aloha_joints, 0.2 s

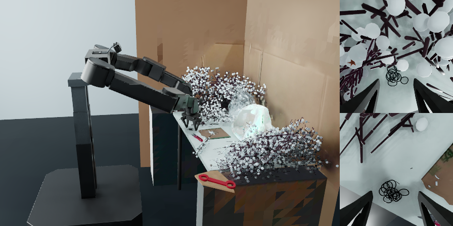R joints -65 -1 91 -52 -74 -16 69, 518 61 18, 6 5 -100, 65 -76 0, 70. L joints 67 -37 -93 56 84 1 -61, 548 314 20, 7 -3 -100, -34 -94 0, 52. Camera 138 -1757 787, 13 93 -34, 99 -13 0
[1.172, -0.647, -1.626, 0.979, 1.473, 0.009, -1.070, 0.52, -1.126, -0.017, 1.593, -0.911, -1.299, -0.272, 1.208, 0.70]

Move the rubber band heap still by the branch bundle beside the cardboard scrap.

[1.161, -0.633, -1.634, 0.958, 1.466, 0.006, -1.067, 0.53, -1.114, -0.020, 1.596, -0.900, -1.301, -0.268, 1.203, 0.71]
